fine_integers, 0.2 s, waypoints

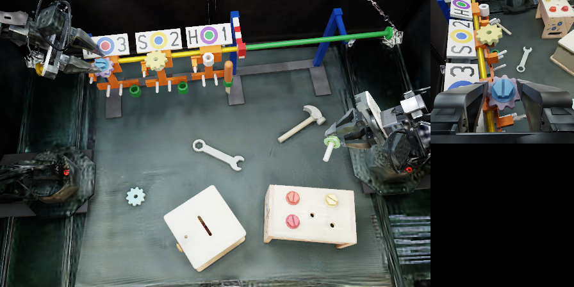R -18 -244 270, -7 79 -60, -42 -57 -70, 25. L 196 274 306, -11 -83 -55, -99 16 -4, 36. Camera -309 23 1003, 37 -1 -93, -6 -100 -2
-1807,-24383,26975,-21929,4468,3218,2501,19641,27405,30612,14611,-17504,8324,3644

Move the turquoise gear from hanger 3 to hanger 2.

-2005,-24158,25907,-22259,4618,3261,0,19332,27199,30712,14531,-17544,8272,0
